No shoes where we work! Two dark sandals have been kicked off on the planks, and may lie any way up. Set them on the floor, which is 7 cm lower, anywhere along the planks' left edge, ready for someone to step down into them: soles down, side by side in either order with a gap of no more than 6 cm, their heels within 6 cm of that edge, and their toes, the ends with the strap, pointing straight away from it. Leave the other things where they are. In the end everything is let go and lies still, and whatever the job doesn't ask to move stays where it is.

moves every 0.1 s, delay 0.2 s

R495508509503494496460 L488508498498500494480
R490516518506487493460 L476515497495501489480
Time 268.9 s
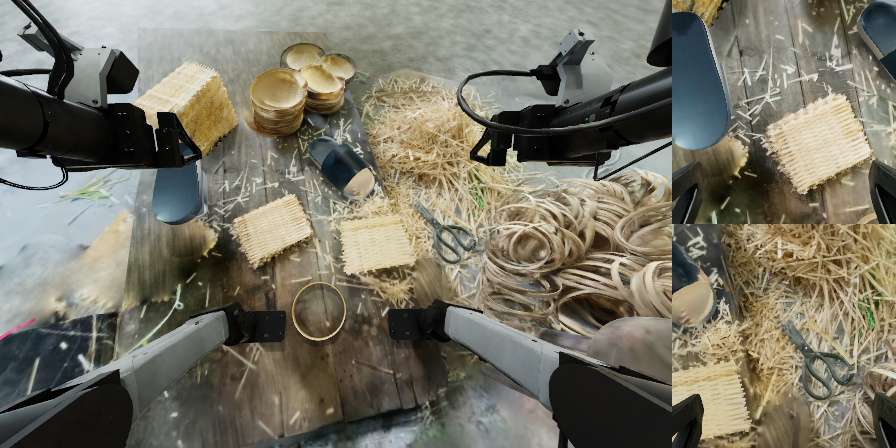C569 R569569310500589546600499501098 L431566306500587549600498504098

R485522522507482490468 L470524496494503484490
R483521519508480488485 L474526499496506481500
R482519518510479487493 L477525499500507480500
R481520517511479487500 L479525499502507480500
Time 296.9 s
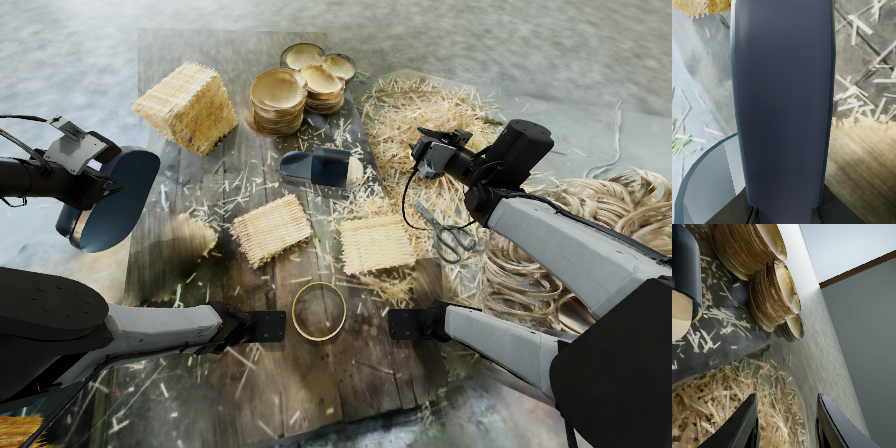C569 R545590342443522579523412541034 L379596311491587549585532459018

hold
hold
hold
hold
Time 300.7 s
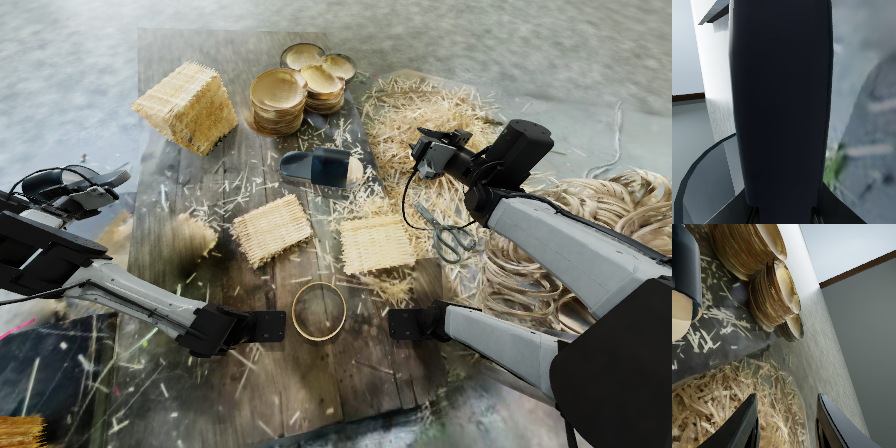C569 R545590342443522579523412541034 L304640335473546584519589458018

L501513499
L502515499
L501513499
L501509498
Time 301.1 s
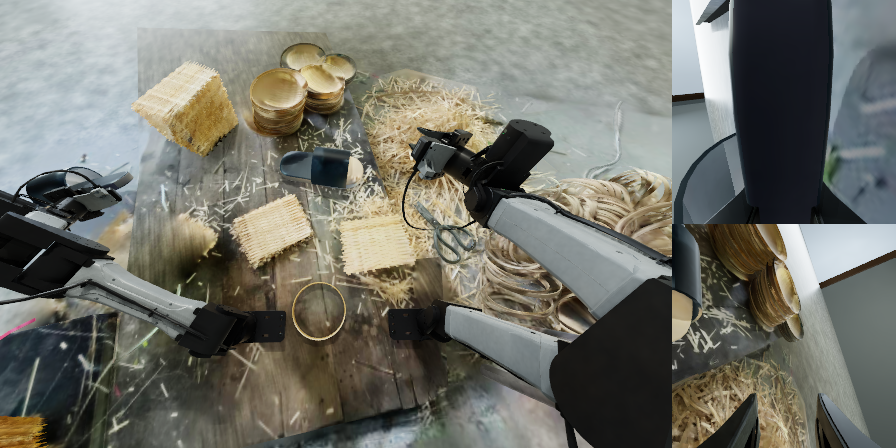C569 R545590342443522579523412541034 L304642335473546584520589458018

L501506499
L501504499
L501503499
L501503499
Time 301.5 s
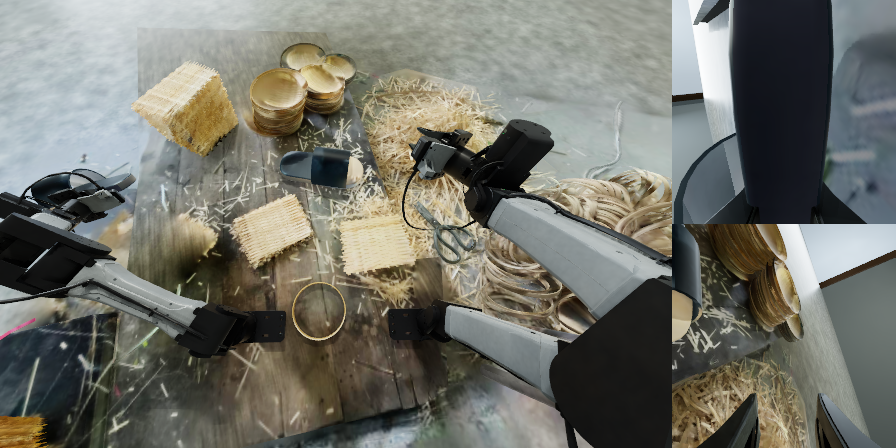C569 R545590342443522579523412541034 L304644335473546584520588458018

L501504499
L501503499
L501504499
L501503499
L501503499
L501504499
L501504499
L501503499
L501503499499500499521
L501503499499500500521
L501503499499500500514
L501503499
L501502499
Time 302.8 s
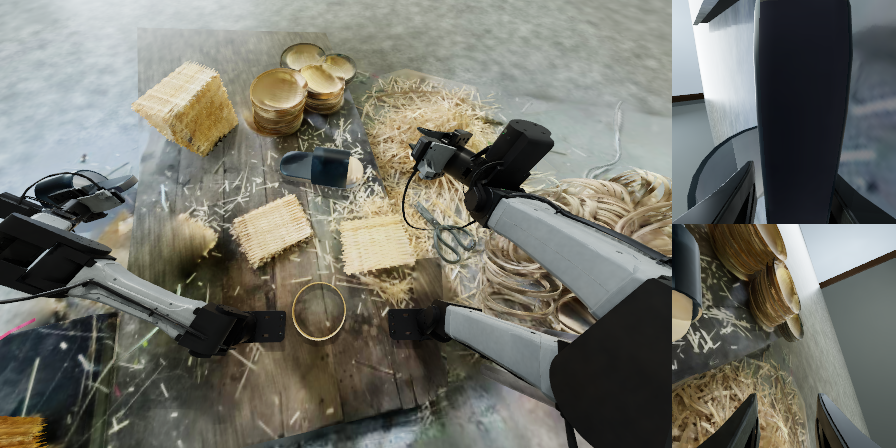C569 R545590342443522579523412541034 L304644335473546584519589458037

L501502499
L504511493499499499520
L507519488499499499520
L508519486499499499510
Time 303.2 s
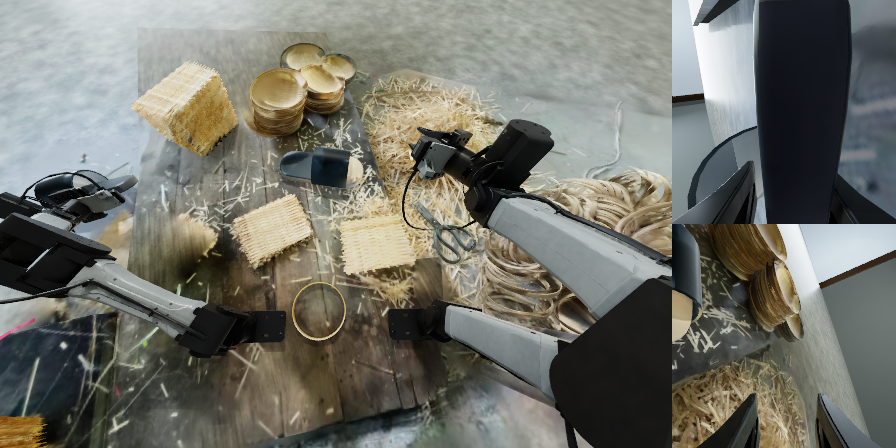C569 R545590342443522579523412541034 L304645335473546584519589457043

L505510487
L504496485
L505490480
L508485471
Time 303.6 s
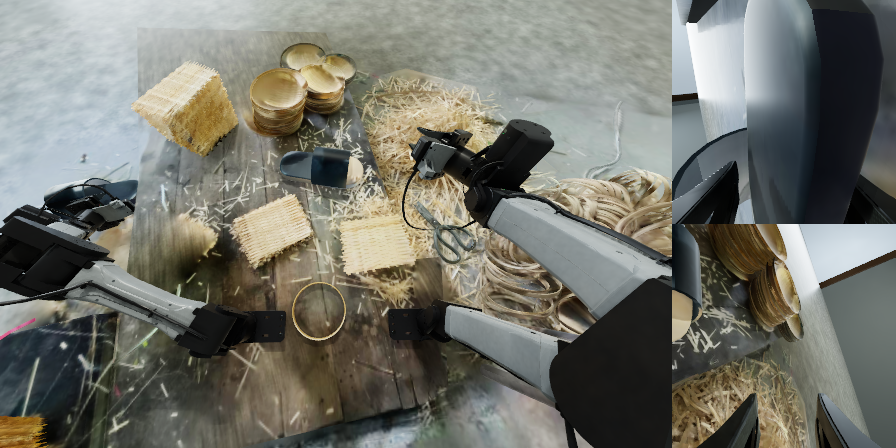C569 R545590342443522579523412541034 L307653331473547584520588457057

L508480466
L510464468502502503500
L510448473504504506500
L524435483507507509500
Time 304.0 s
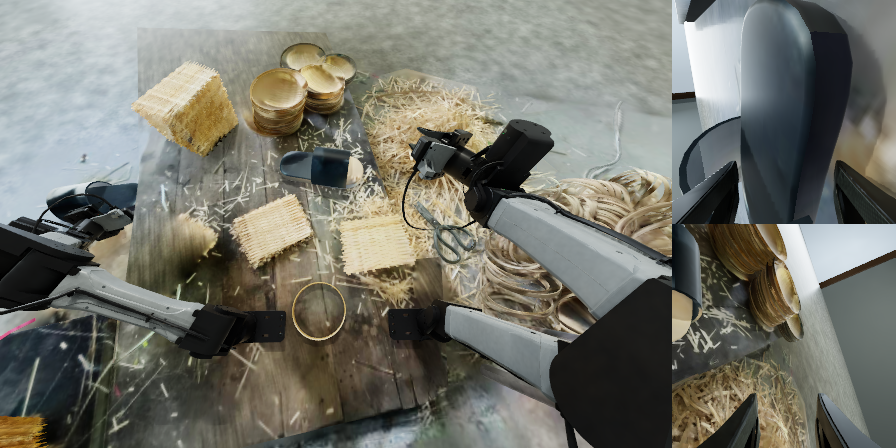C569 R545590342443522579523412541034 L310653321473549583523587456057

L537427491510509512500
L543436497510510511500
L544450498508509508500
L542462497506508506500
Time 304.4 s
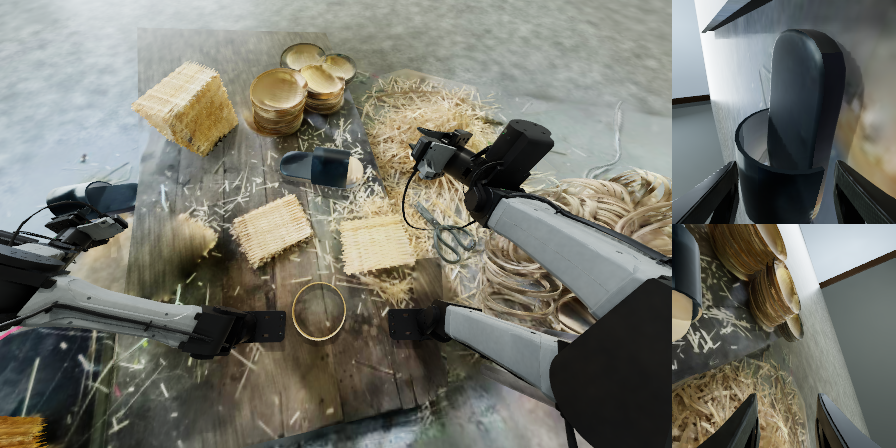C569 R545590342443522579523412541034 L318639314473542587515591460057

L543466497506508506500
L542464498506508507500
L542463498507508507500
L529469501505506506500
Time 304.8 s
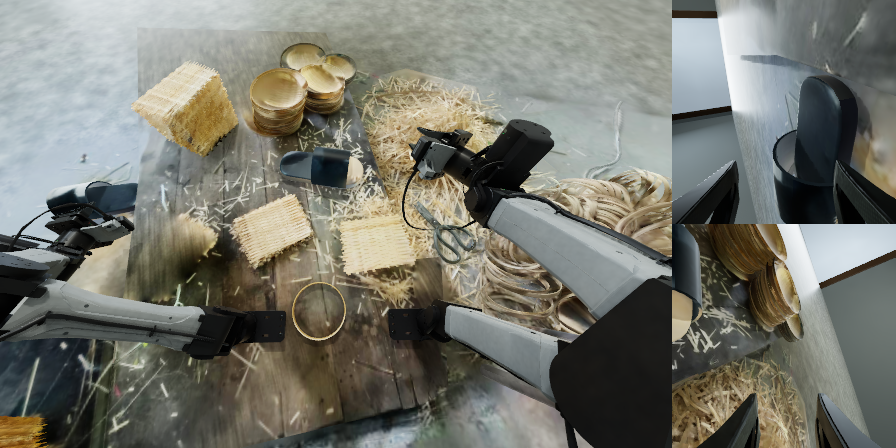C569 R545590342443522579523412541034 L332631311477536591508593465057

L530471502505506506500
L535471502505506506500
L543469500506507506500
L531472503505506505500
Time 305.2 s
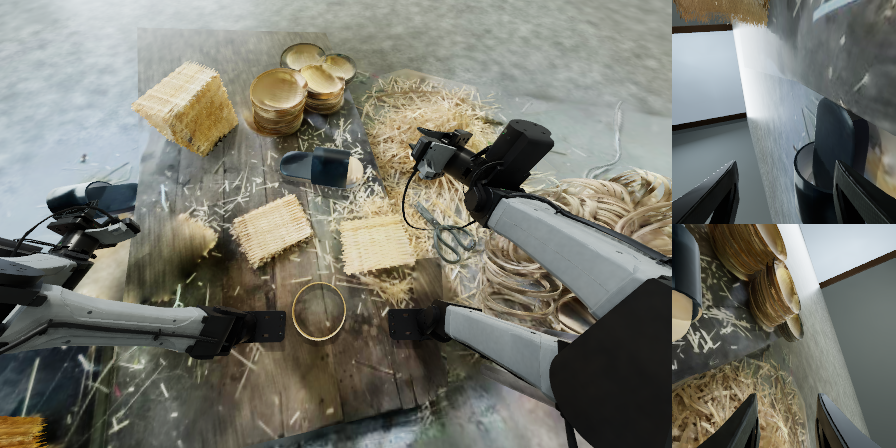C569 R545590342443522579523412541034 L342625310479530593502595469057

L532473505505507504500
L537474506505507504500
L543472506506507505500
L534474506505506504500
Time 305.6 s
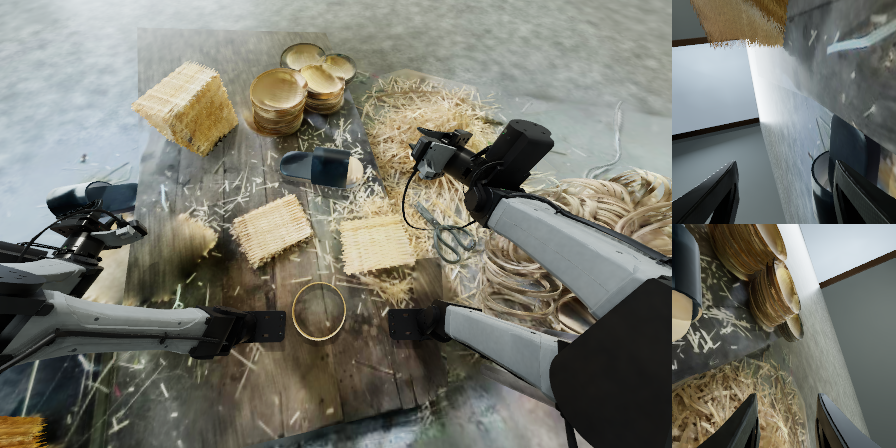C569 R545590342443522579523412541034 L351620308481526595495596473057

L529479506504505502479
L526481506504505501479
L526482506504505501489
L523483506504504501500
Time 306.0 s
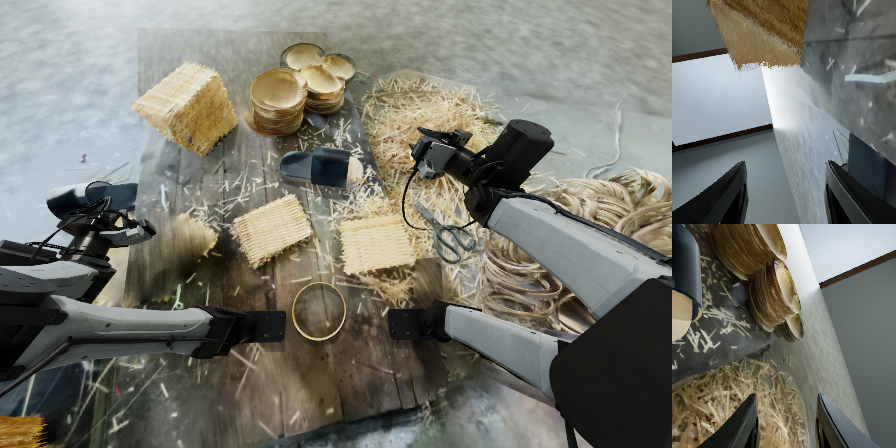C569 R545590342443522579523412541034 L360615308484521597489597477042

L520484506503504501500
L518486506502503500500
L517486505502503500500
L516487505502503500500
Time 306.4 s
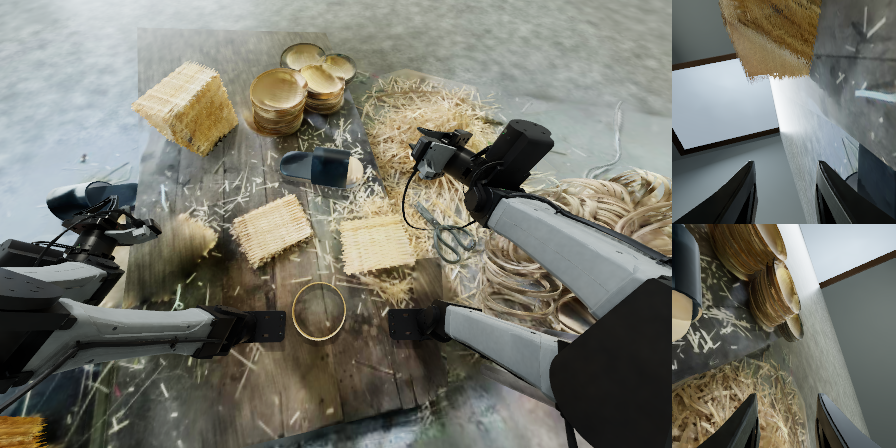C569 R545590342443522579523412541034 L365612309486518597487597480037

L515487505503503501500
L515488505503503501500
L513490504502503500500
L511491504
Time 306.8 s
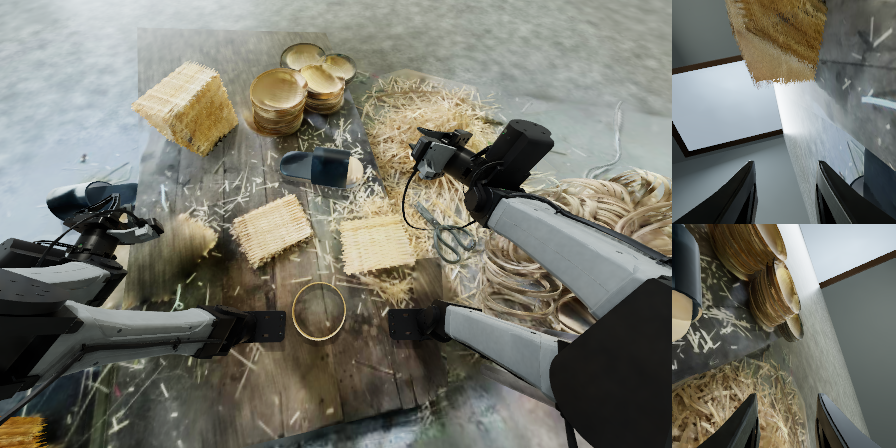C569 R545590342443522579523412541034 L368610309487517598486597481037

L509490504
L508491504
L508491504
L508492504
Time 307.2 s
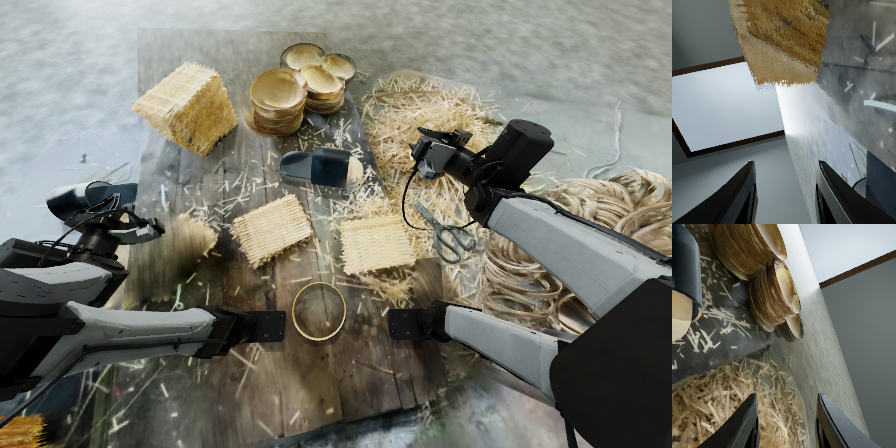C569 R545590342443522579523412541034 L368610309488517598485597482037

L507494504
L505498502
L502499501
hold
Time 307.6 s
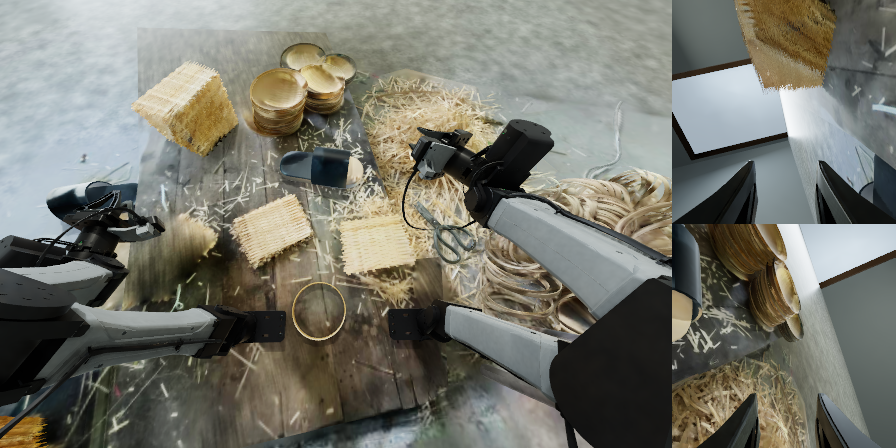C569 R545590342443522579523412541034 L370608310489515598485597483037

hold
hold
L502500505500501499500
L508502516499505497500
L518505533498511494500
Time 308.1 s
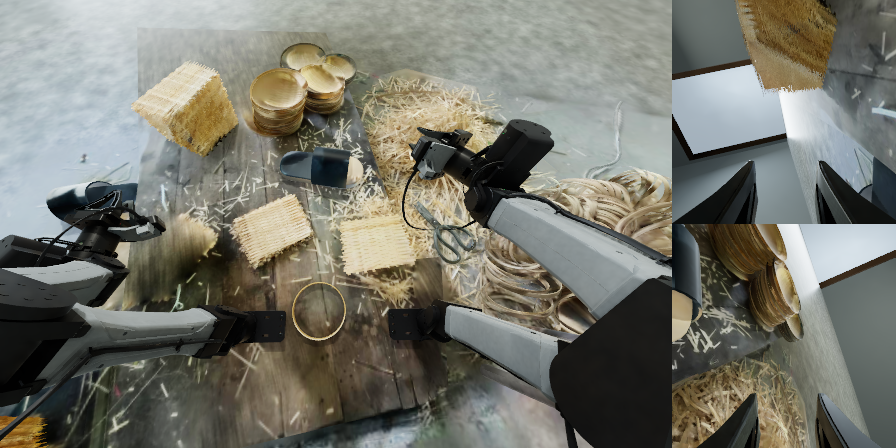C569 R545590342443522579523412541034 L371608310490516598486598483037

L527506551497517491500
L538507566495523489500
L554512575493527486500
L570513578491530486500
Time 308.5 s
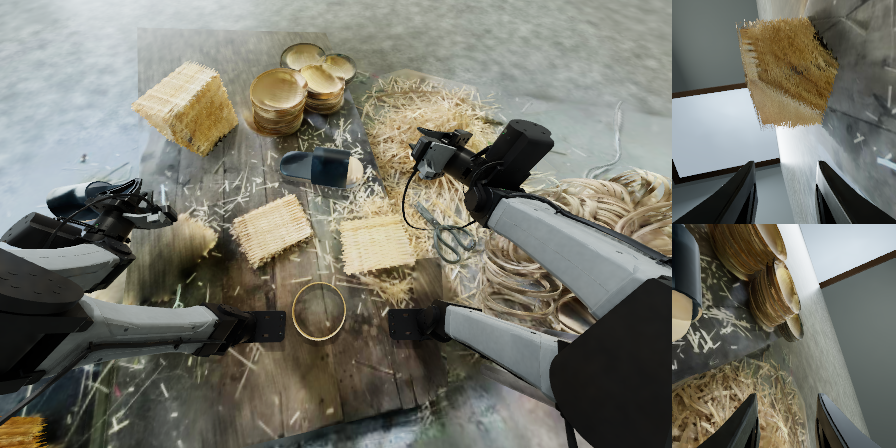C569 R545590342443522579523412541034 L380610322507520598492598481037

L586514576489532486500
L599515569488533487500
L608515559488533488500
L613515546487532489500
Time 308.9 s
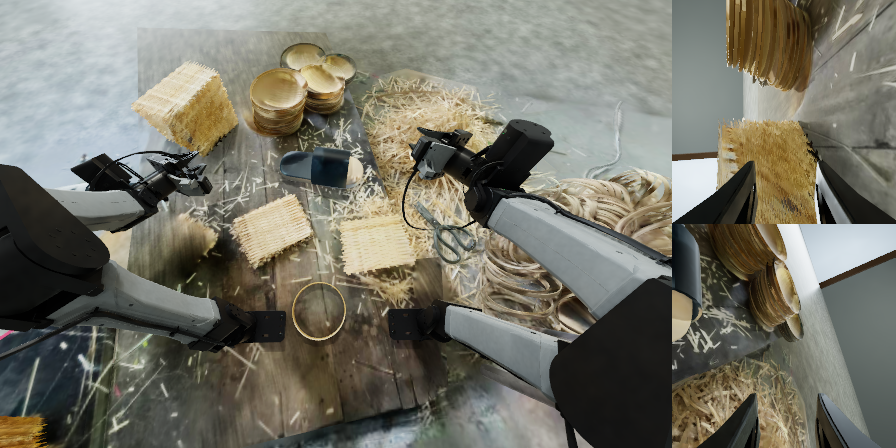C569 R545590342443522579523412541034 L408615348546528585501595468037

L611515533486529490500
L602513521487526492500
L587512512489522494500
L566510507492517495500
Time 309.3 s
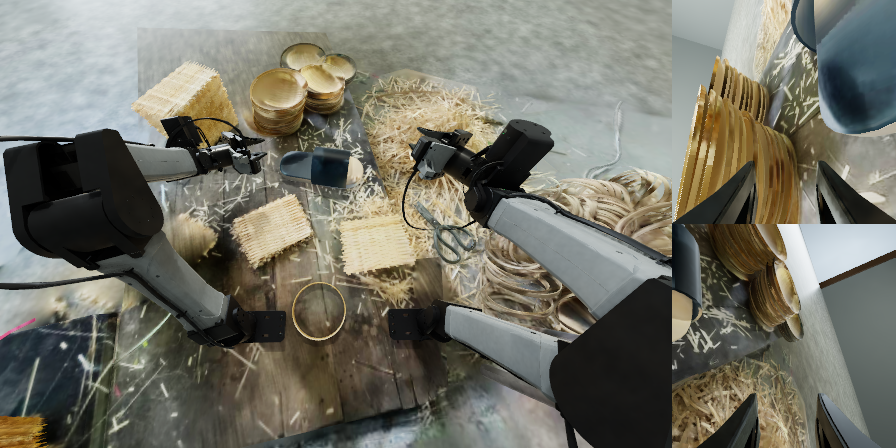C569 R545590342443522579523412541034 L449620361577533555498587451037

L541508505495510497500
L517506505497505498500
L503505506
L498505508
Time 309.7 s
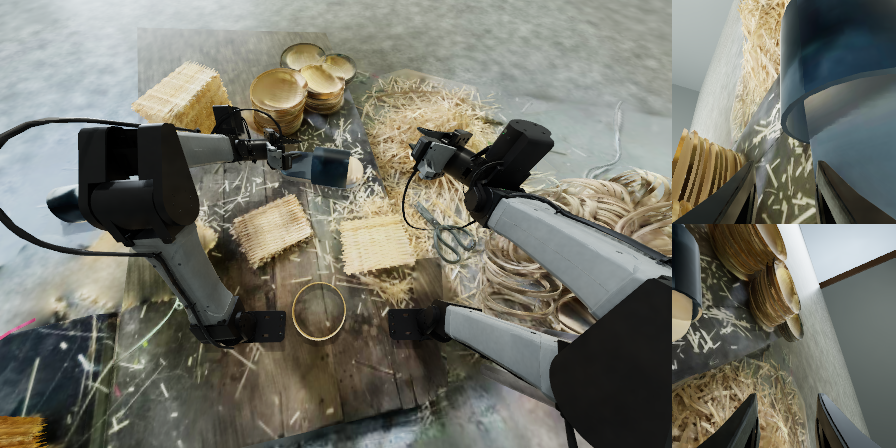C569 R545590342443522579523412541034 L472622362587534536491582444037

L498506507
L498506507
L498506507
L498505505
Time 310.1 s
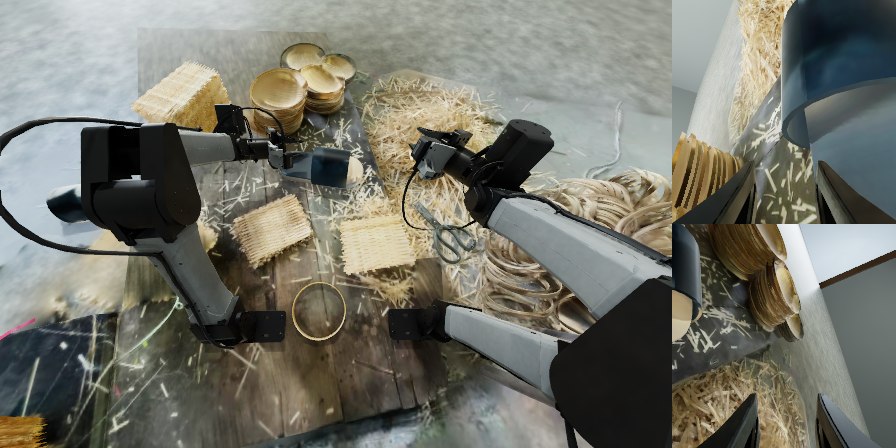C569 R545590342443522579523412541034 L473622362587534535491582443037

L498503503
L498500502
hold
hold
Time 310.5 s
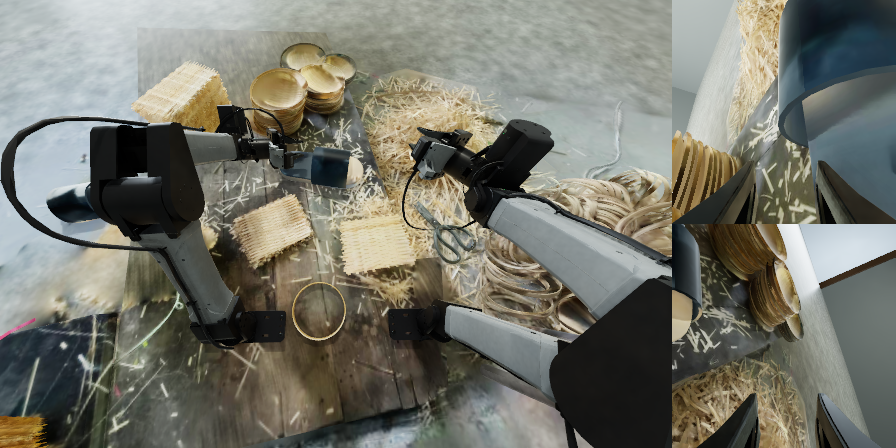C569 R545590342443522579523412541034 L473623363588533535492581443037

hold
hold
L510502502
L521503503
L525506505500500500500
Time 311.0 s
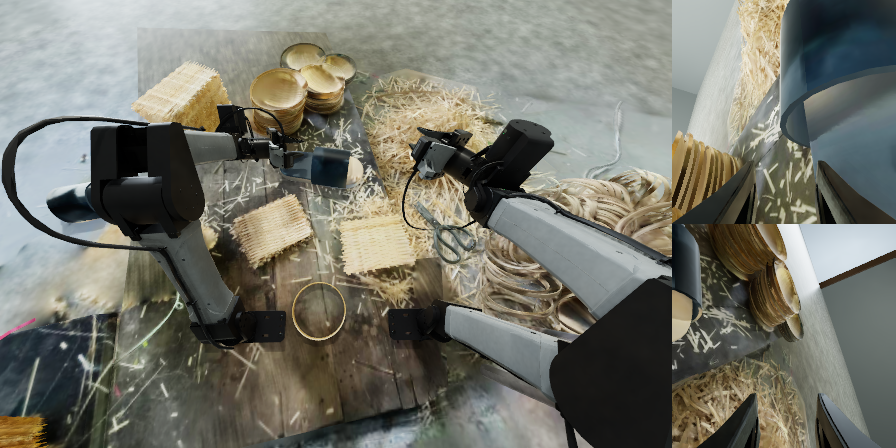C569 R545590342443522579523412541034 L473623363588533535492582443037

L528512504
L523515504495498500500
L517514505495497501500
L511509504496497501500
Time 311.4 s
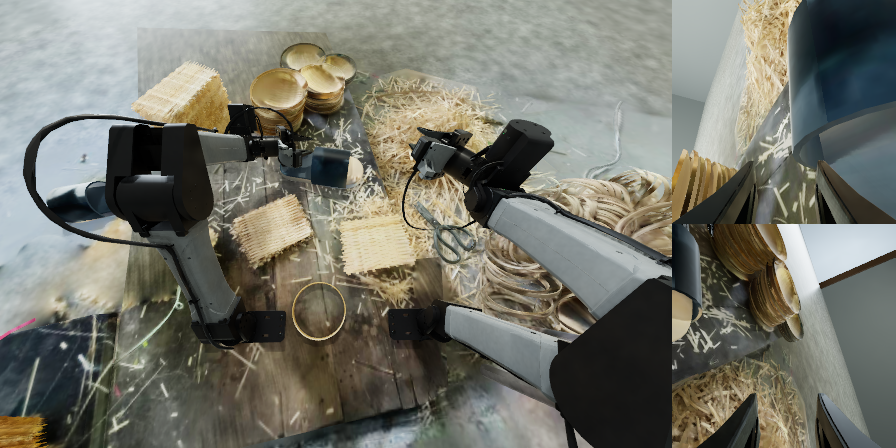C569 R545590342443522579523412541034 L480623365589531534491585447037

L509507505497497501500
L509505506499497501500
L510505506
L509505505
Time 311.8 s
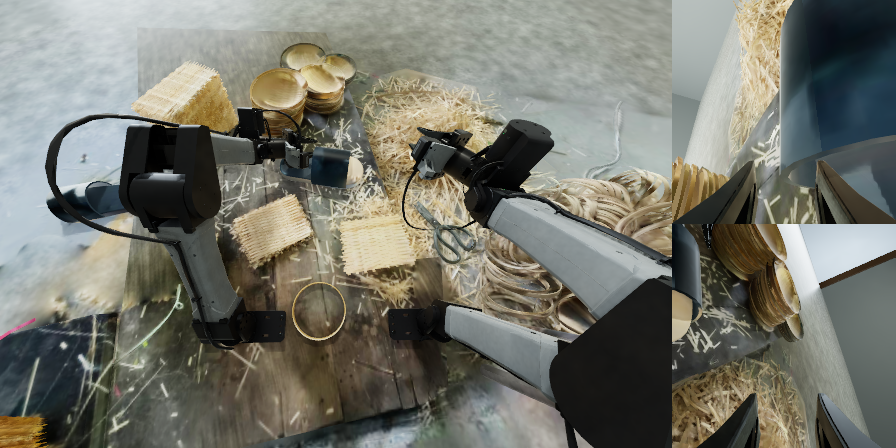C569 R545590342443522579523412541034 L484626366589531533492583445037

L508505505498498501500
L508504506
L509503506
L509503505
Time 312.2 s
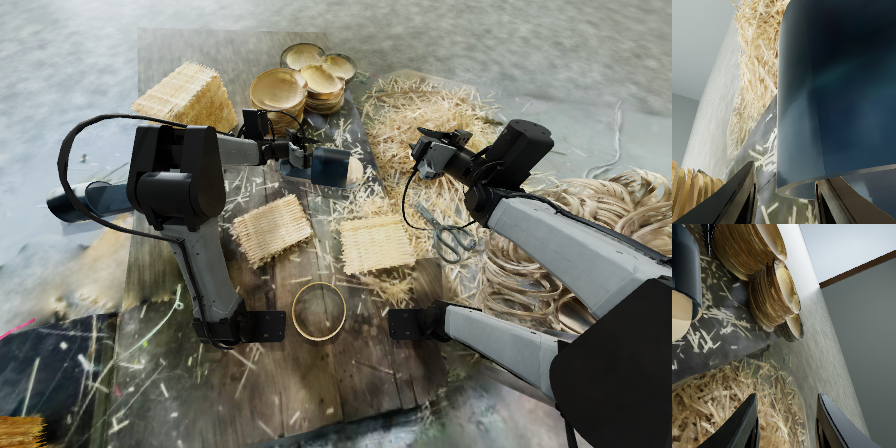C569 R545590342443522579523412541034 L486627367589531533492583444037

L507502504
L504502504
L502501504
L502501503
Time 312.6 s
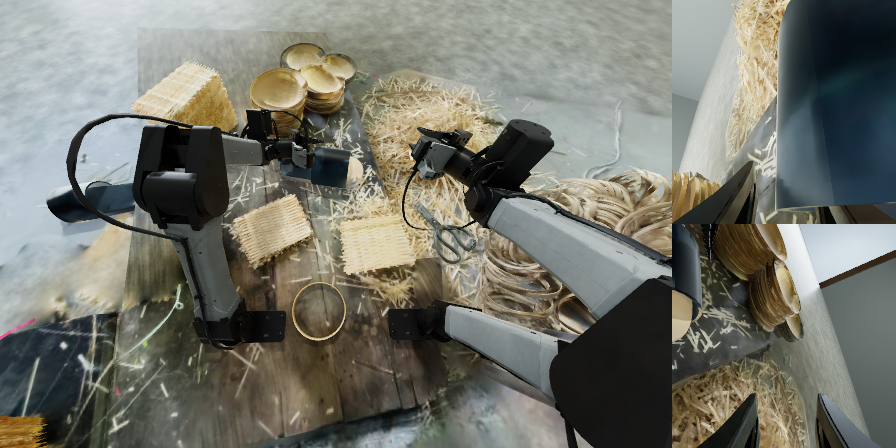C569 R545590342443522579523412541034 L488627367589531533492583444037

L502501503
L502501503
L502501502
L502501501
hold
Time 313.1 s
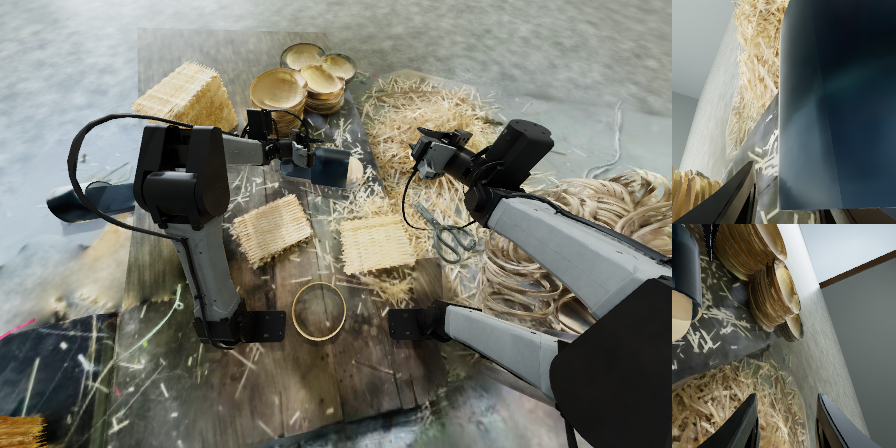C569 R545590342443522579523412541034 L488628368588532534492582444037

hold
hold
hold
L500500499500500500464
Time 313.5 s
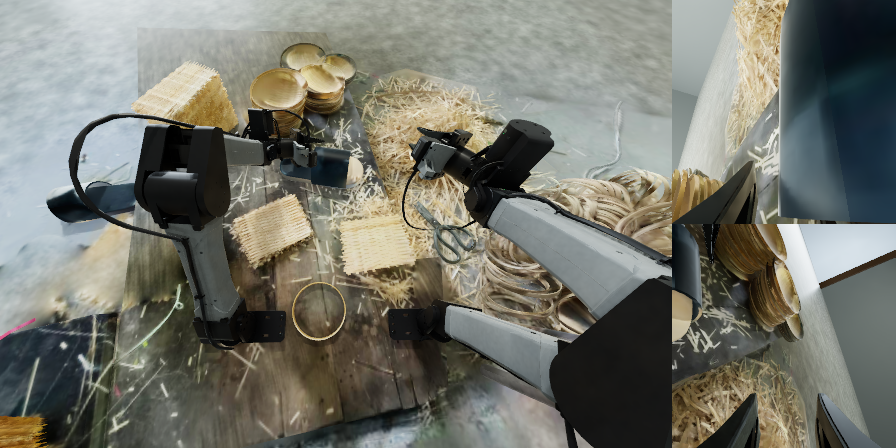C569 R545590342443522579523412541034 L488628368588532535492582444037

L500500499500500500464
L500500499500500500488
L500501498499500500492
L500502498499501500493
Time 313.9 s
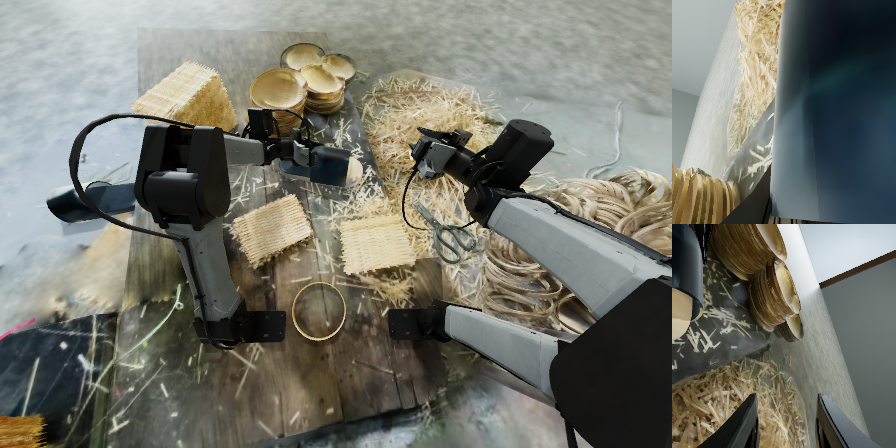C569 R545590342443522579523412541034 L488627369588532535492583444009

L500502498499500500493
L499488496
L498475494
L492455488499497500493
L486437484501493500493
L479422478502486500493
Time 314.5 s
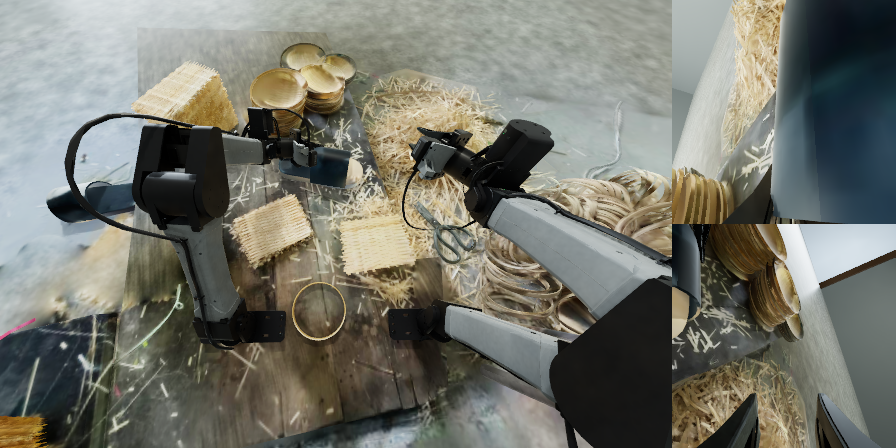C569 R545590342443522579523412541034 L488627367588534534492580440008

L474419474500481500493
L465428471496476500493
L459438470494473500493
L455445471493472500493
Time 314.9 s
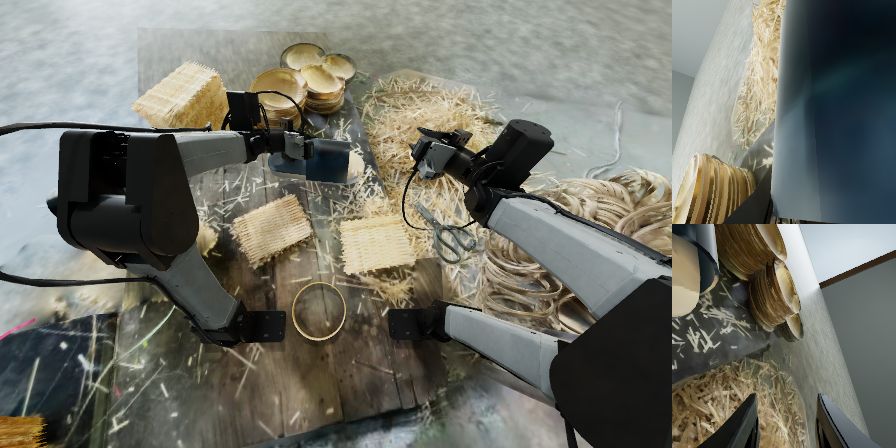C569 R545590342443522579523412541034 L485608358582537543497578438008

L453447472493471500493
L452447473494471500493
L451447472495471500493
L451448472496472500493
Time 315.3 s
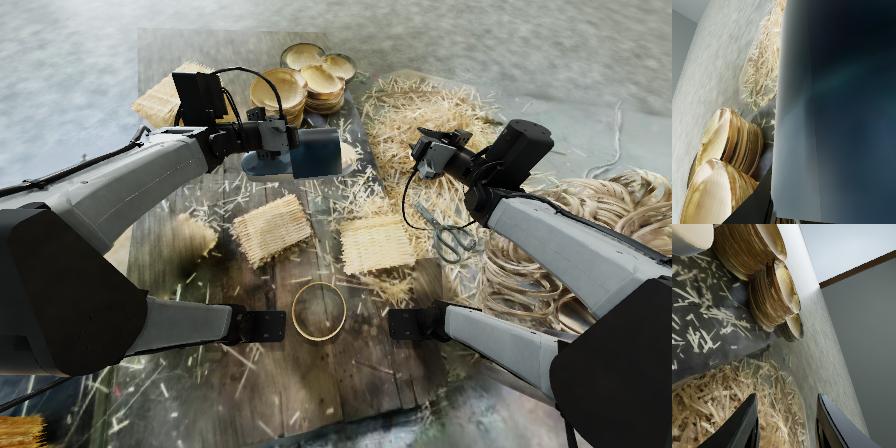C569 R545590342443522579523412541034 L473592347568544558513572431008

L450448473496472500493
L450443475498472501493
L450434477500471502493
L450431476502472503493
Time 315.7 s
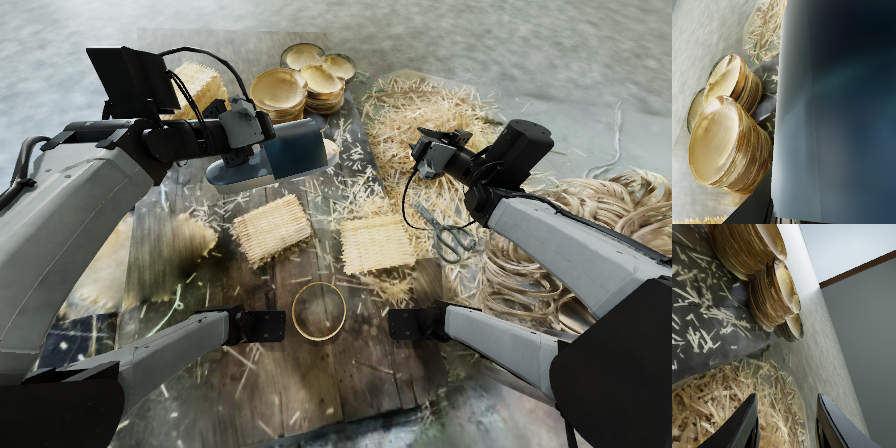C569 R545590342443522579523412541034 L459582335550554567531562428008

L449432475502472503493
L448435474501472503493
L449437472501472503493
L450438472501472504493
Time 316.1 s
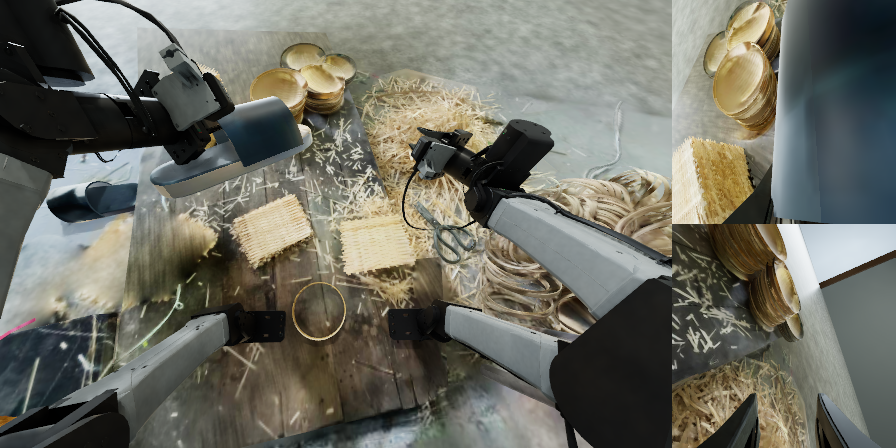C569 R545590342443522579523412541034 L445566326529562573548556433008

L450441472501472504493
L450446474499473504493
L450450474498473504493
L465464485501481503493
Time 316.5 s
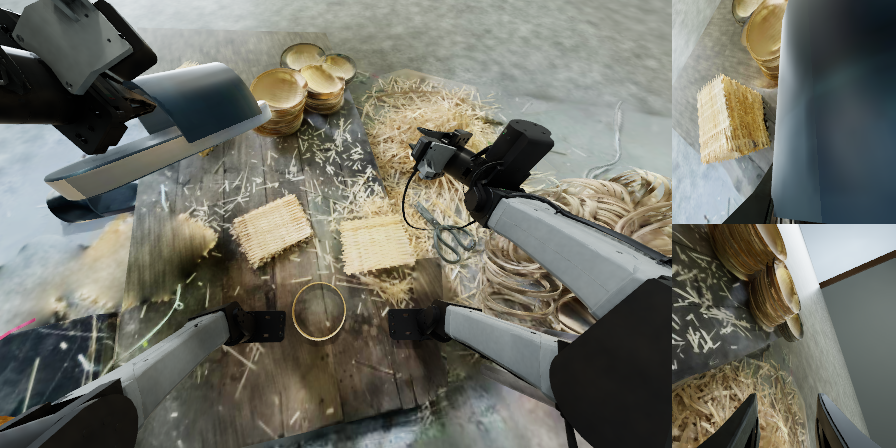C569 R545590342443522579523412541034 L431550315507568573563554444008

L479477494504489503493
L490488496504494502493
L493490496503496501493
L494490496504496501493
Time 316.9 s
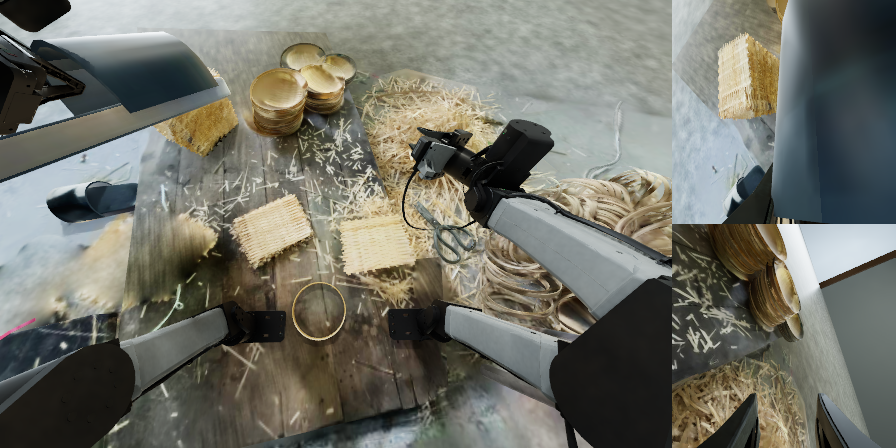C569 R545590342443522579523412541034 L422541311494570571571554454008

L494489497504497501493
L496491497504498501493
L498491498503499501493
L500494498
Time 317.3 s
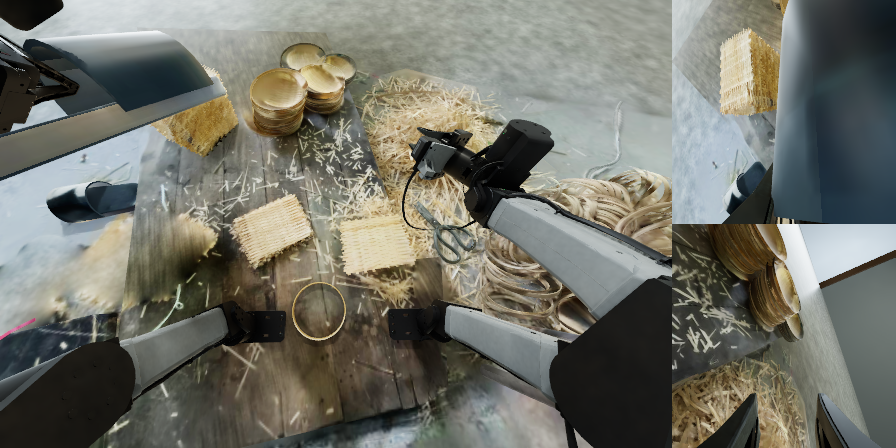C569 R545590342443522579523412541034 L420541310492570571572554456008

L501496498
hold
hold
hold
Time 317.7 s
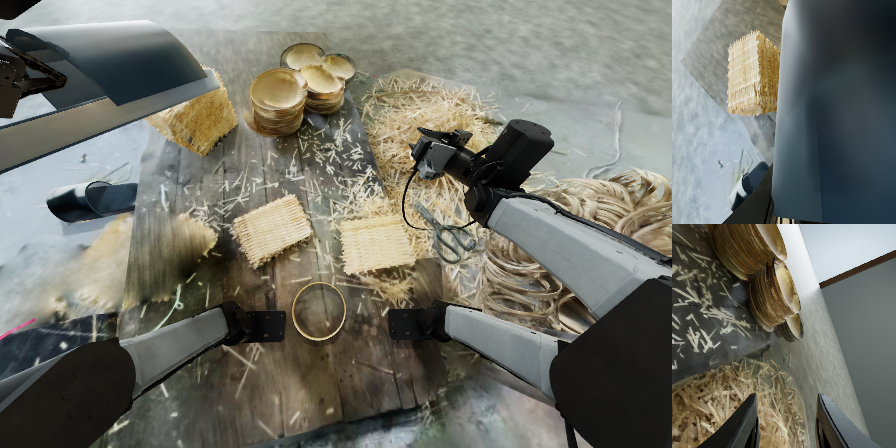C569 R545590342443522579523412541034 L420539310490568573571556457008

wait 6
L497503503499498500493
L486507508498493500493
L468515516496485499493
L445525525493476499493
L424540531489467498493
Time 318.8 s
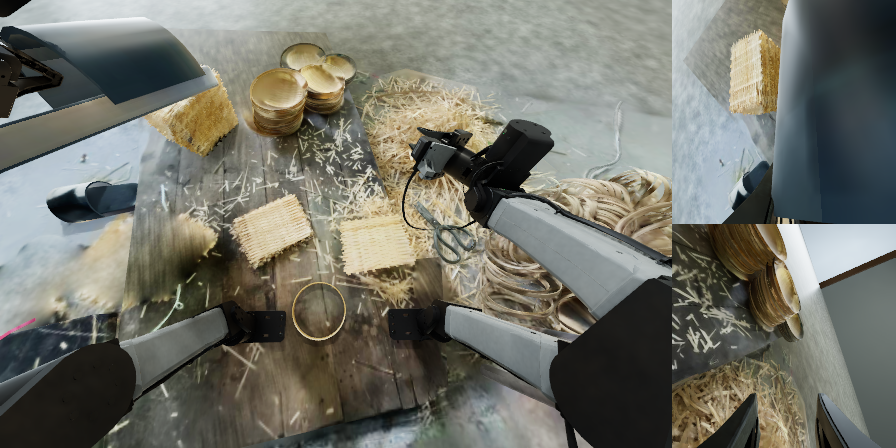C569 R545590342443522579523412541034 L419538310488567573572556460008

L407551530487459499493
L395557522487453500493
L386563511488447502493
L380568499488443505493
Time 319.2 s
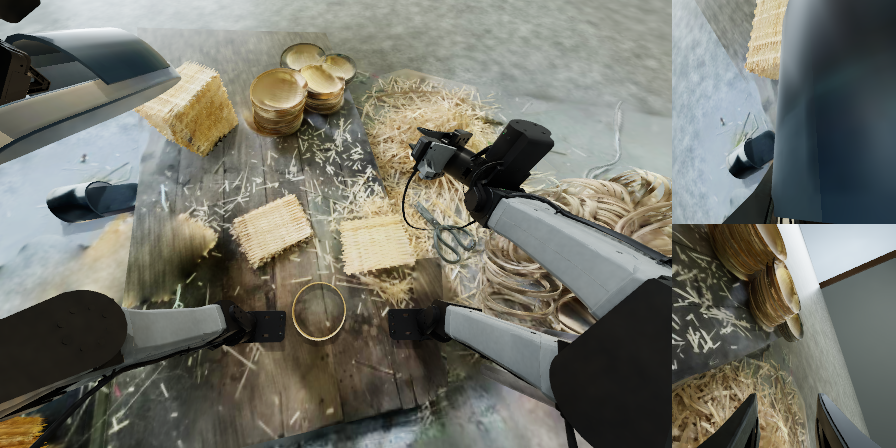C569 R545590342443522579523412541034 L396549320468573561583552481008

L379573485489440508493
L382575470489439512493
L389575456489439516493
L400575444489441518493
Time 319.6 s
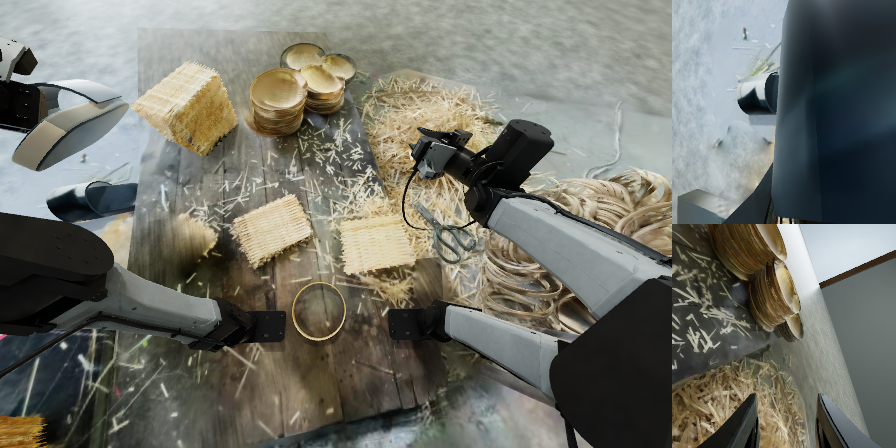C569 R545590342443522579523412541034 L358572323442577527581554522008

L412571436489444521493
L426565432489448524493
L440557431488453526493
L454548434487459527493
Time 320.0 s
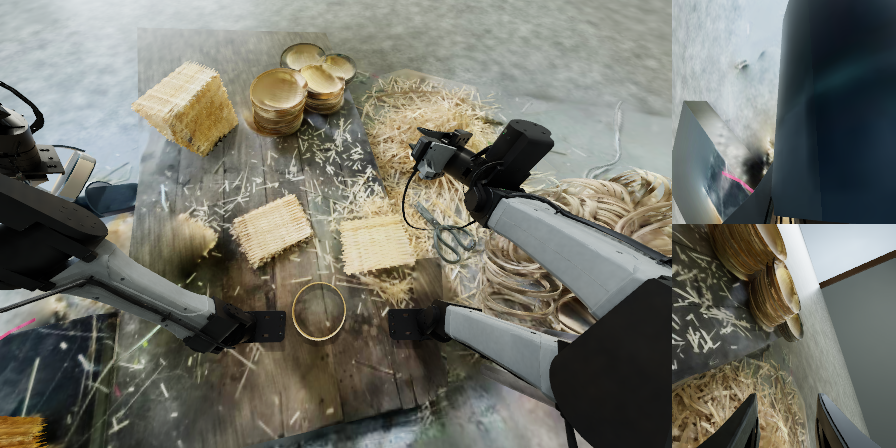C569 R545590342443522579523412541034 L326600308430569481550566555008

L466539440487465526493
L477528448488471524493
L485519459489478520493
L492509472490484516493
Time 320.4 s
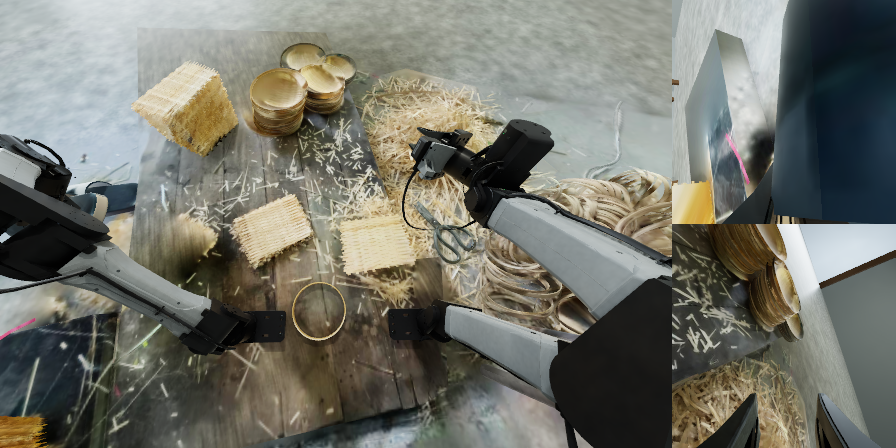C569 R545590342443522579523412541034 L310620289433552447512578561008

L497501484491490511493
L499497491493494508493
L499495495494496506493
L499496496494496505493
